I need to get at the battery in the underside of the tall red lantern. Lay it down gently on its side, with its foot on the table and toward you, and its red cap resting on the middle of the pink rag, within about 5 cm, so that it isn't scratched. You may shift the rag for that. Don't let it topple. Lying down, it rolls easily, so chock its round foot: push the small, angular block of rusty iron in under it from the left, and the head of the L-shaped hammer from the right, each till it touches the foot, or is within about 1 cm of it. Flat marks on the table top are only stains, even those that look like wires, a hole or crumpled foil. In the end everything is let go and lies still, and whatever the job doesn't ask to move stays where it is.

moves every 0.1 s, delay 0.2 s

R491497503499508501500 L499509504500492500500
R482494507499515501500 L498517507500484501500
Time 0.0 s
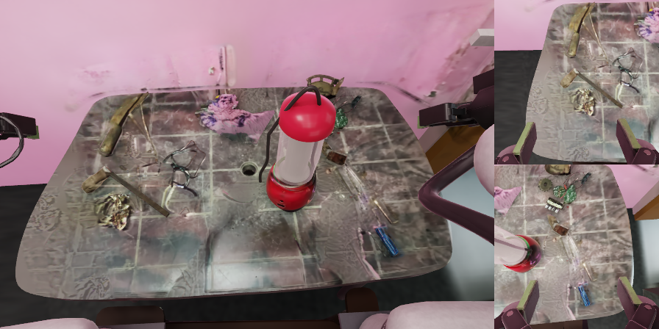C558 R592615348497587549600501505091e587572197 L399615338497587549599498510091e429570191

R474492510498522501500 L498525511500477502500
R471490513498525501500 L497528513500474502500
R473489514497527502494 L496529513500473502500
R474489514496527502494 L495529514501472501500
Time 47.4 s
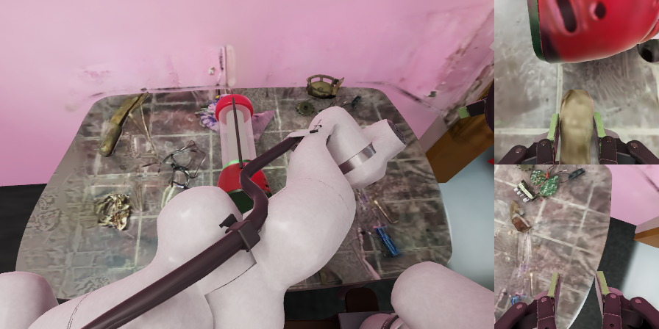C558 R631639377482591538590500543045e577545258 L533709352443582493489501599041e494605279

hold
L500498500
L499498500
L498498499
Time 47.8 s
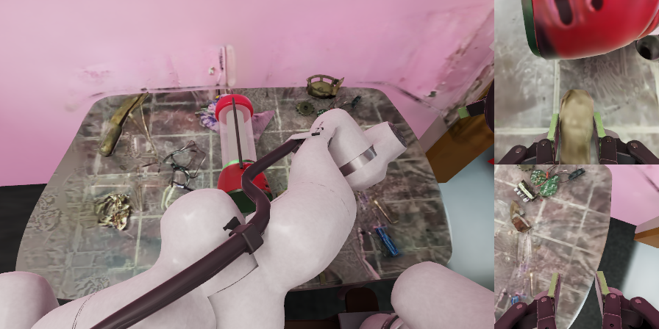C558 R630639377482591538590500543045e577545258 L534709353443582494489500599041e494606279

L498499499
L499499498
L499499498
L499499498
L499499498
L491500496
L485500494
L483500493
L482499493
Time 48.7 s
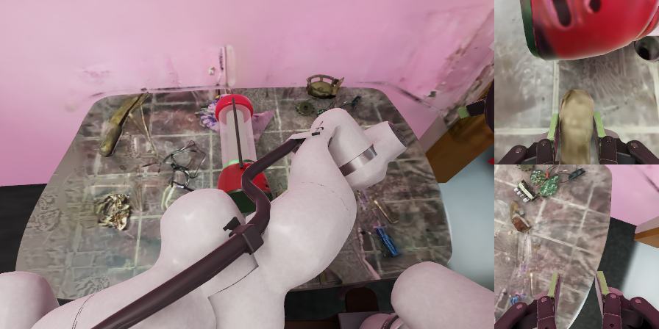C558 R630639377482591538590500543045e577545258 L532710353442582494489500599041e494605278

L483498492
L484498493
L484498493
L485498494
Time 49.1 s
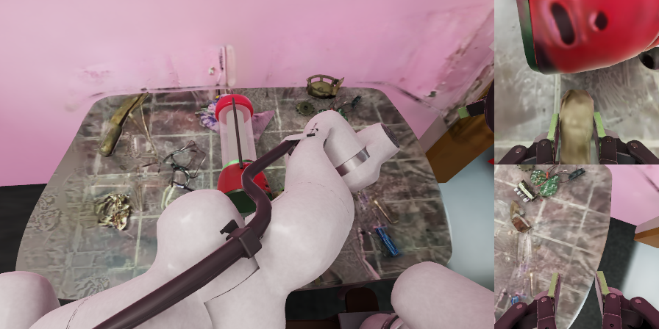C558 R630639377482591538590500543045e577545258 L528710351443582493489500599041e494602276

L485498495
L485498495
L488498496
L491498496
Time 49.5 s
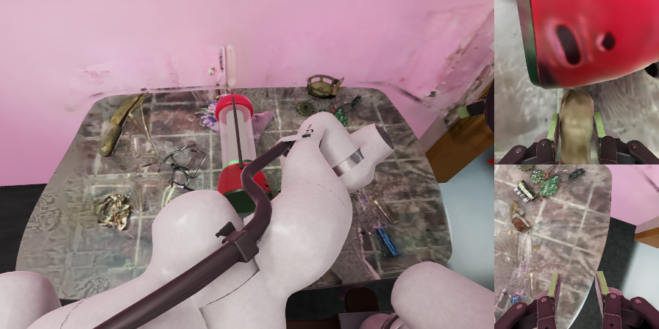C558 R630639377482591538590500543045e577545258 L525710351443582493488500599041e494600275

L494498497
L496498498
L496498498
L496498498
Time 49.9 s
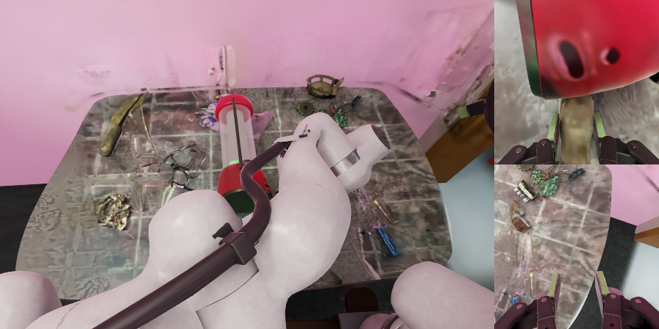C558 R630639377482591538590500543045e577545258 L524710350443582493488501599041e493598274

L496498499
L497498499
L498498500
hold
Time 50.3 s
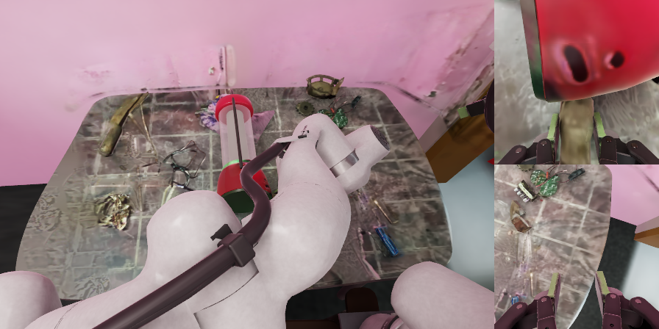C558 R630639377482591538590500543045e577545258 L524710349443582493489500599041e493597274

hold
hold
hold
hold
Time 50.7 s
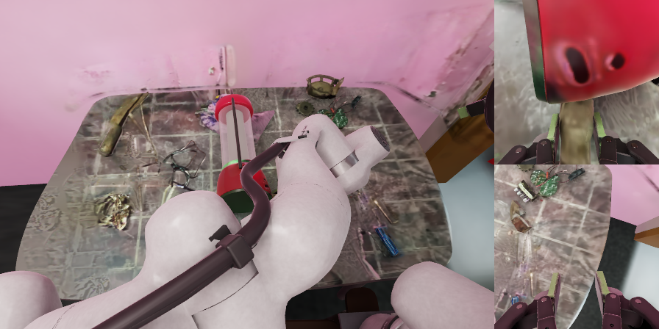C558 R630639377482591538590500543045e577545258 L524709350443582494489500599041e493597273

L500500501500500500525
L500500501500500500525
L500500501500500500525
L500502500500499500517
L499505498499499501507
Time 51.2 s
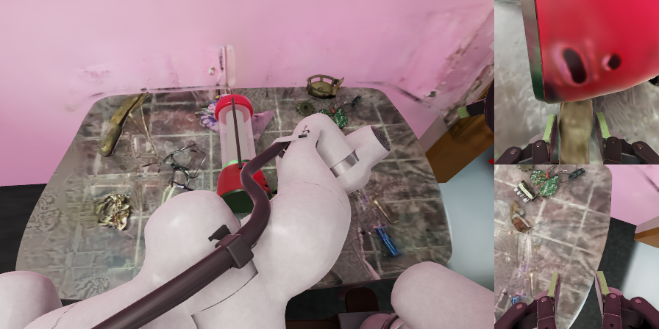C558 R630639377482591538590500543045e577545258 L524708350443582495490499599059e493596273

L498508498
L499508498
L501508499
L502507500
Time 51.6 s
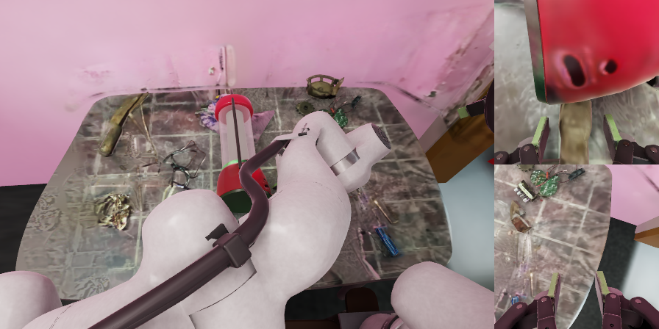C558 R630639377482591538590500543045e577545258 L523708350443582494489500599066e493596273

L503505500
L504503501
L505501502
L513487502
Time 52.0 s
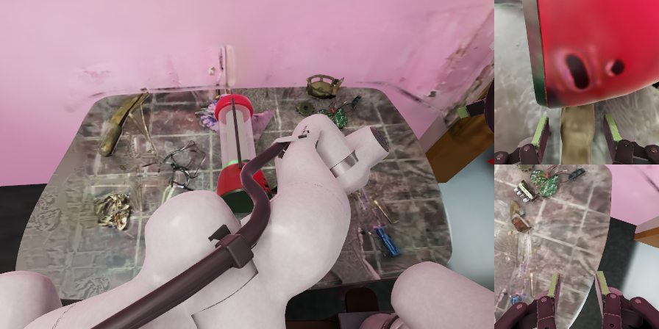C558 R630639377482591538590500543045e577545258 L522709349442581494489500599066e493597273

L521474502
L527466504500502499500
L530463506501504498500
L526469508500511497500
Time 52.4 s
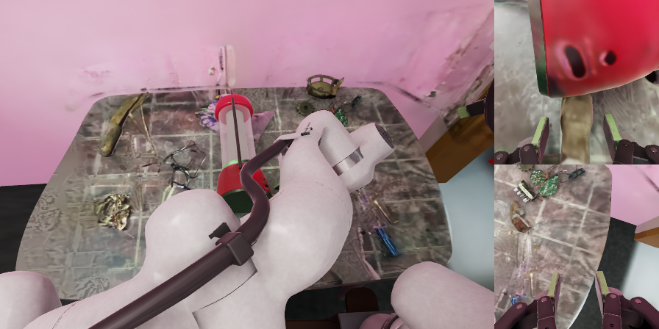C558 R630639377482591538590500543045e577545258 L528703350443582494490501600066e493597274

L521474510500518496500
L517478512499523496500
L517480512500526495500
L517481511499528494500
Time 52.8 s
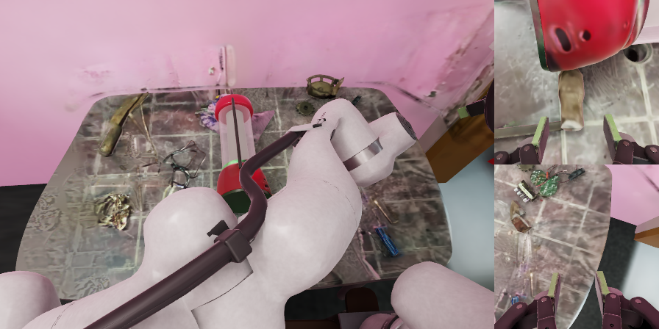C558 R630639377482591538590500543045e577545258 L535698353446584500503502600066e493596274

L516482509499528494500
L514484508498528494500
L513485508498528493500
L510487506497528494500
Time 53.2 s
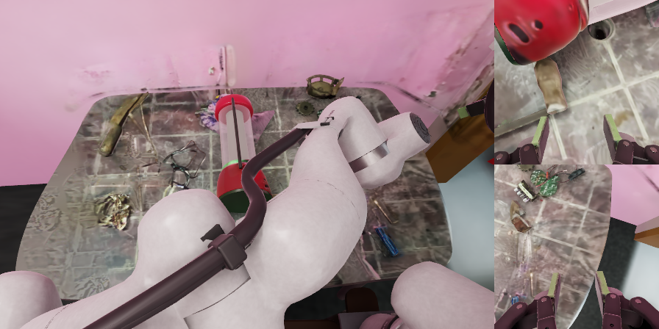C558 R630639377482591538590500543045e577545258 L544693359454588515532501595066e492592272

L507489504497528495500
L504491502496528497500
L502492500495529498500
L502493499495529498500
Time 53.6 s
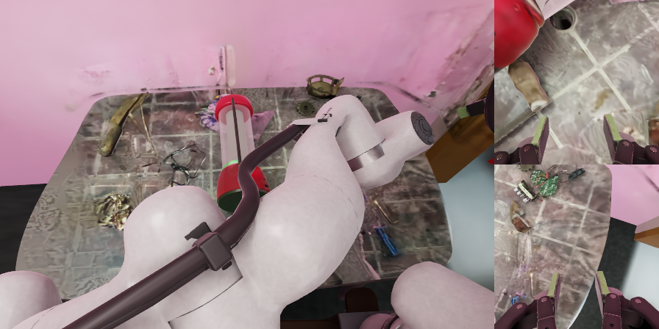C558 R630639377482591538590500543045e577545258 L548691363463590523553501585066e490588271

L502493499494529498500
L502494500494529498500e487477495
L502494500494529498500e487478495
L502494500494529498500
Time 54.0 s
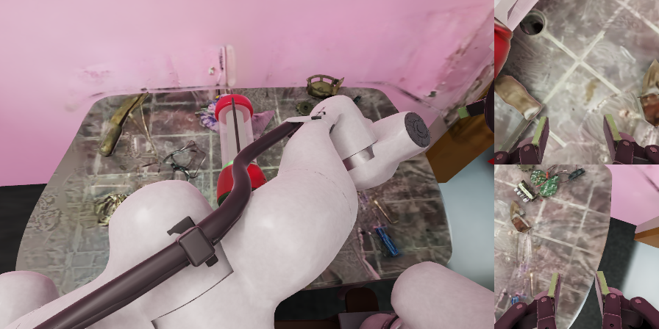C558 R630639377482591538590500543045e577545258 L550690365471592527574504567066e488584271

L502495500494528497500
L503495500494528497500
L503496500493528497500
L504496499493528497500
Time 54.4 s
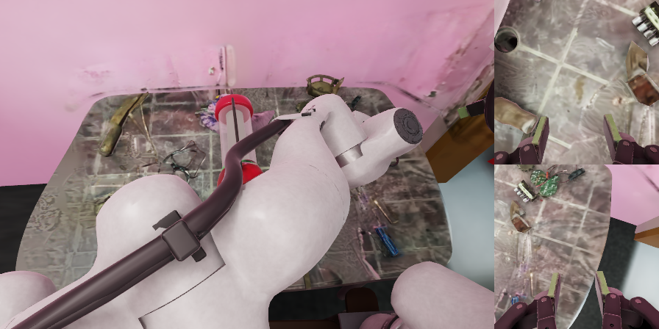C558 R630639377482591538590500543045e577545258 L553689368480593530591506541066e485581272

L504496499494528497500e489485501
L505496498494529496500e490487500
L506497497494529496500
L505497498494529497500
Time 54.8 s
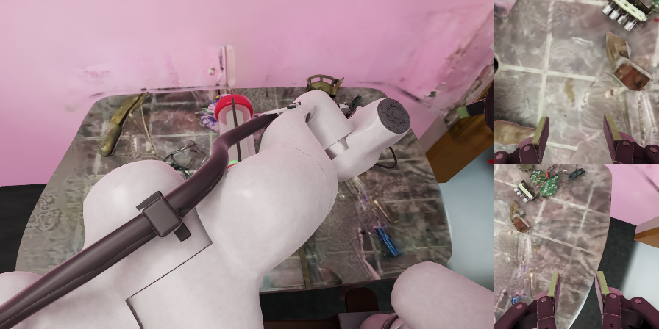C558 R630639377482591538590500543045e577545258 L555689371490595528599506514066e483580275

L504497500494528497500
L505497500494528497500e492492506
L506497500494528496500e494494505
L508497500496528496500
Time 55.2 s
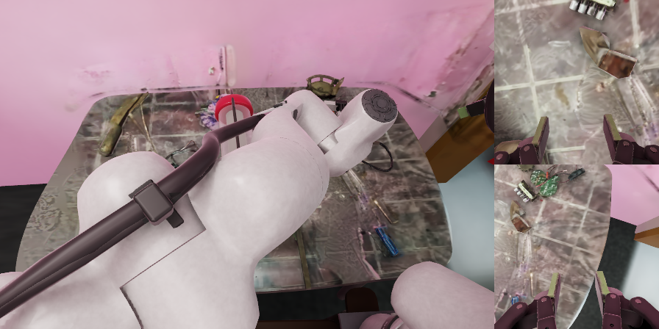C558 R630639377482591538590500543045e577545258 L556689373498597525599505490066e482579277

L509497502498528496500
L510498503500528494500
L511497504502528492500e494495504
L511497504503528491500e495495503
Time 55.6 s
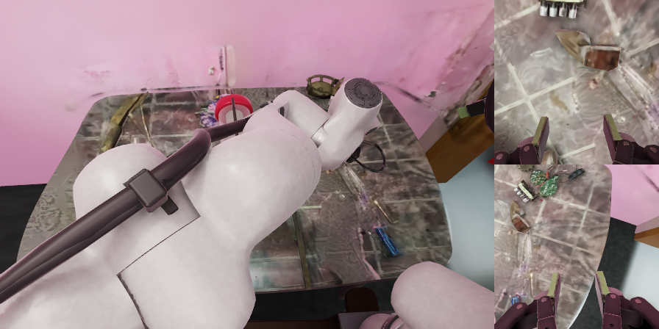C558 R630639377482591538590500543045e577545258 L558689374507598521593501464066e481579280

L509498503504528492500
L507501503505527492500
L506503503505527492500
L505503503505527492500e493497509
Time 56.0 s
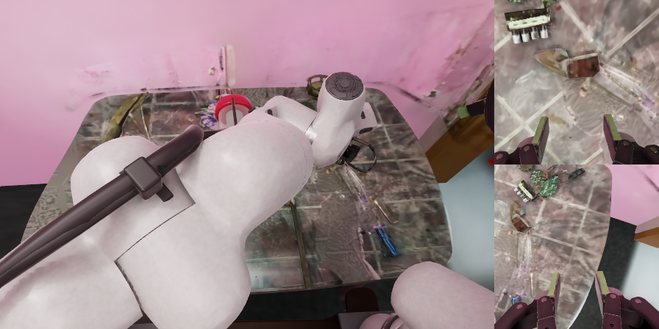C558 R630639377482591538590500543045e577545258 L562689378522596519577495437066e479580284

L504502503505527492500e494498509
L506501502505527492500
L507503502506527492500
L508504504506526492500
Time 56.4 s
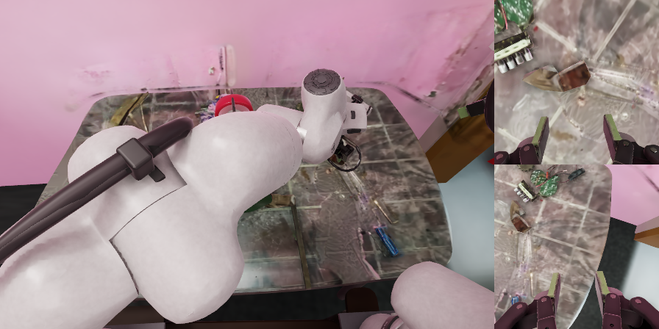C558 R630639377482591538590500543045e577545258 L564690380532593515560492420066e477580287

L509504507506526492500
L511505507506526492500
L512506507505527493500
L512507507505527493500
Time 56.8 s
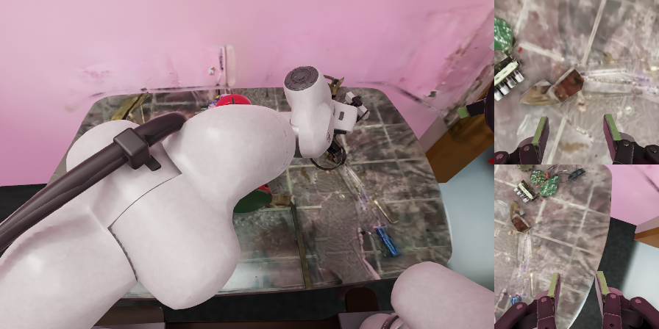C558 R630639377482591538590500543045e577545258 L565691382544589509534492406066e476582291

L512507507505527492500
L512508507505527492500
L512508506505527492500
L512510507505527492500
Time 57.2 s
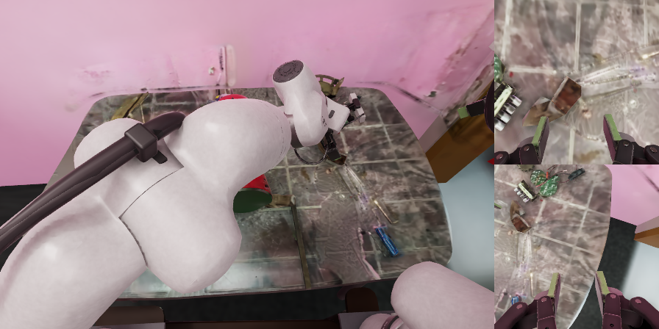C558 R630639377482591538590500543045e577545258 L567692384552586499507495400066e476587296

L513511507504526492500
L513516508503525492500
L513519508501522493500e507545519
L513520508500519494500e508548517
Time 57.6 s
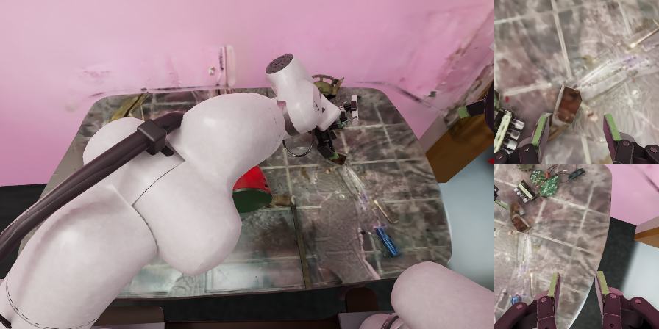C558 R630639377482591538590500543045e577545258 L568694385556582489484498401066e475593300

L511517507501513496500
L510516505502511498500
L509513503502510498500
L507511503501510498500
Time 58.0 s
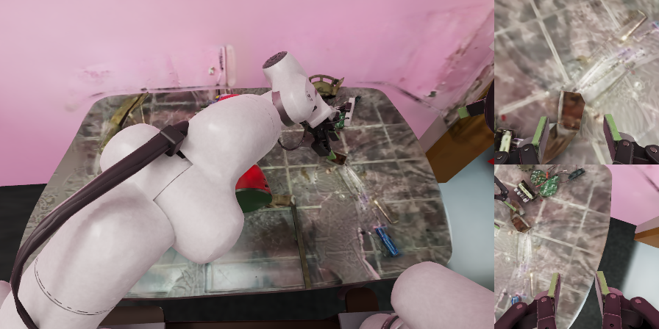C558 R630639377482591538590500543045e577545258 L570699387558579479469498405066e476602305

L505511505501509498500e505535505
L504512505500509498500e505538506
L505513505501509498500
L506512502502507500500
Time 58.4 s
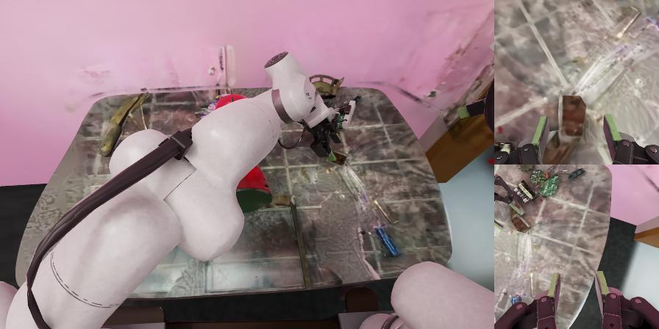C558 R630639377482591538590500543045e577545258 L571701388559576473460498408066e476610307

L506509501502505500500
L505504502502503500500
L503501503
L501500504
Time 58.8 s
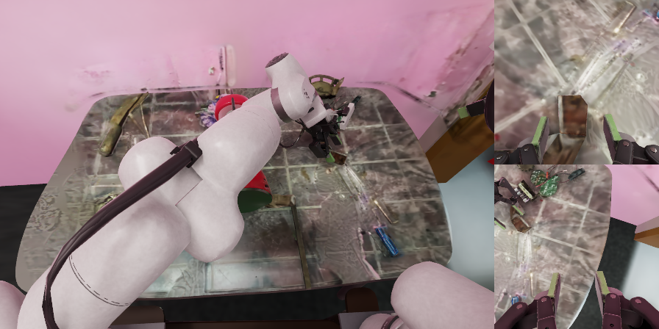C558 R630639377482591538590500543045e577545258 L572704387558576470456499410066e476616308

L500500504
L499501503
L500501502
hold
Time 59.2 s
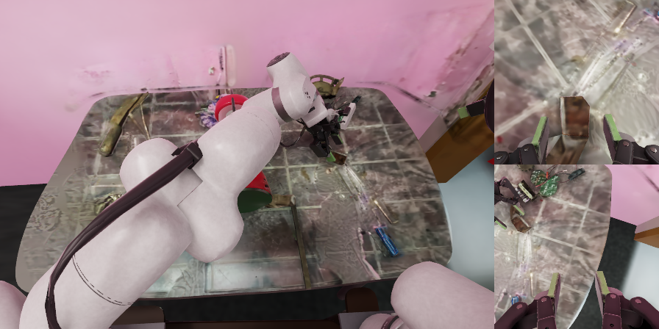C558 R631639377482591538590500543045e577545258 L572703388557576471455500411066e476617309

hold
hold
hold
hold
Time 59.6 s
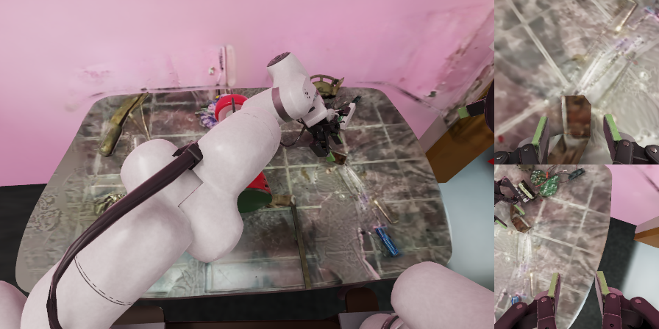C558 R631639377482591538590500543045e577545258 L572704388557577471455500411066e476618309

L502508499
L505516498500499500500
L507521497
L509524497
L508517499e505518497
L507510502e504513496
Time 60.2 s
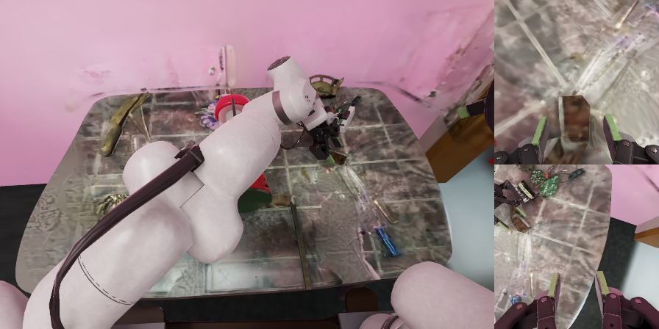C558 R631639377482591538590500543045e577545258 L573708387557576470454499411066e477621309

L504504503
L502501502
L500499502501499501460
L499499503500499501460
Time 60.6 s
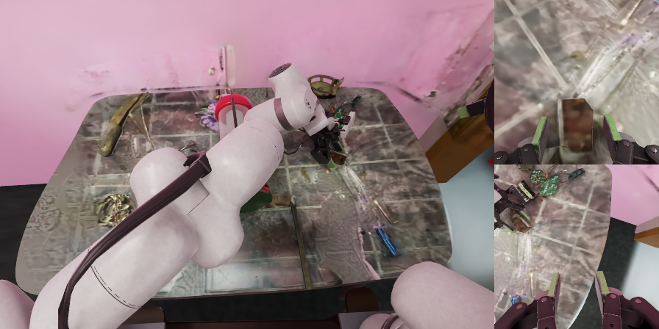C558 R631639377482591538590500543045e577545258 L575711387558576471455500411066e477624308

L499499502500499501460
L500500501500499501460
L500500501500499500460
L500500500500499500460
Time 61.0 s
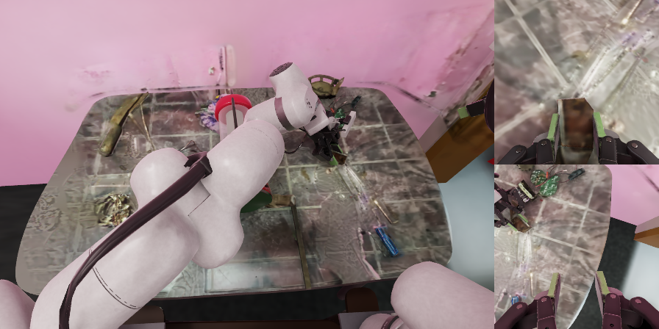C558 R631639377482591538590500543045e577545258 L574710387557577471455500411040e478625308

L500500500500499500460
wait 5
L500490500
L500480500
L500471500
L500461500
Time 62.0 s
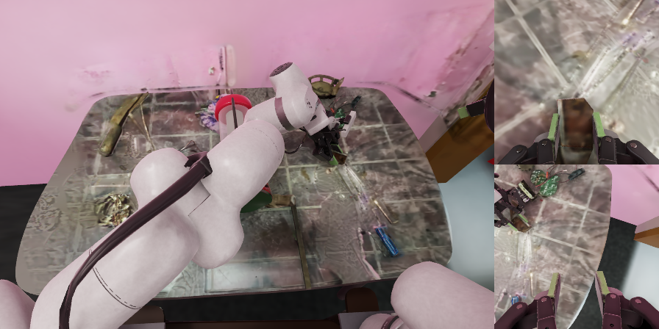C558 R631639377482591538590500543045e577545258 L574710387557577472455500410040e478623308

L500464499
L499471498
L497481496
L496487495
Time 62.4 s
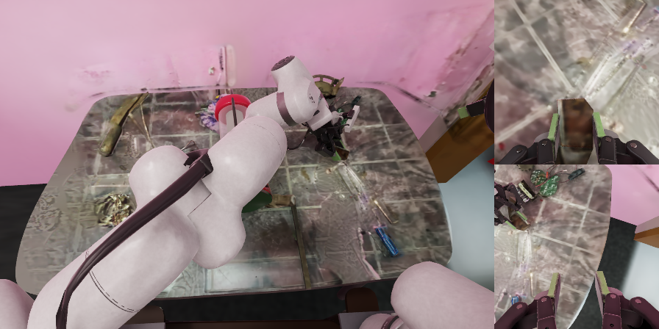C558 R631639377482591538590500543045e577545258 L575704389558577473457502410040e478621307

L496489495
L496488496
L497488496
L497490497
